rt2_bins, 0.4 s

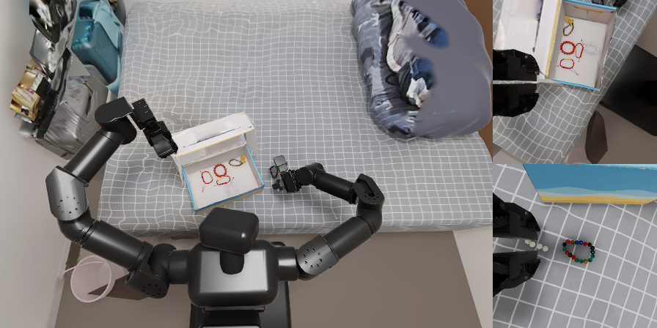R 386 -221 65, 23 8 -97, 34 -94 0, 18. L 423 259 425, -10 -4 -99, -49 87 2, 4. Camera 7 -39 1360, 36 -1 -93, -2 -100 0

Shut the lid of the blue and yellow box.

0 133 143 166 168 131 113 199 128 128 128 128 128 128 255
